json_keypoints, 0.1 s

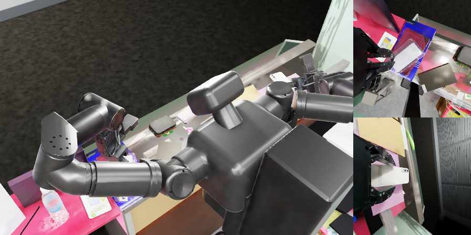R 214 -667 70, 73 -24 -64, -31 -95 0, 74. L 280 249 103, 0 0 -100, -93 -36 0, 13. Camera -377 522 1153, 52 -43 -74, -64 -77 0
{"right": {"points": [126.9, -638.6, 146.4, 229.1, -622.6, 69.5, 199.9, -711.9, 69.6]}, "left": {"points": [279.7, 248.3, 222.6, 264.1, 243.0, 102.6, 295.1, 254.8, 102.7]}}

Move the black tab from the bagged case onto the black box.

{"right": {"points": [125.9, -638.2, 145.5, 226.0, -628.1, 68.3, 200.6, -705.9, 68.6]}, "left": {"points": [279.8, 243.9, 221.4, 269.2, 240.5, 101.4, 290.2, 248.5, 101.5]}}
